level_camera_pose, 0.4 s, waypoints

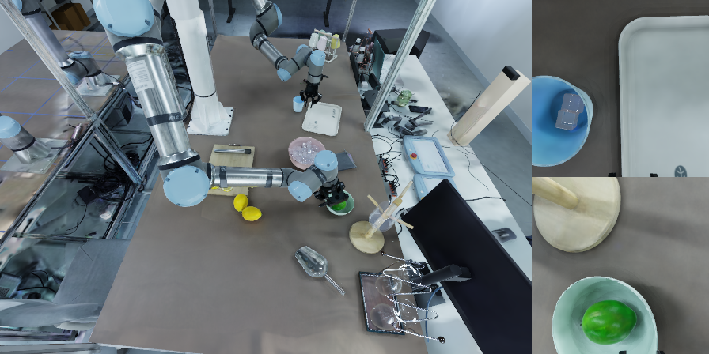R 295 898 528, 29 95 8, -92 30 -25, 25. L 274 913 1206, 0 100 1, 95 0 -32, 30. Camera 1008, 0 81 58, 100 -1 0
R574724382529595508408530475025 L569728552500600501595500468030

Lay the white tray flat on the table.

R574724382529595508408530475026 L566729548500600501596501471030
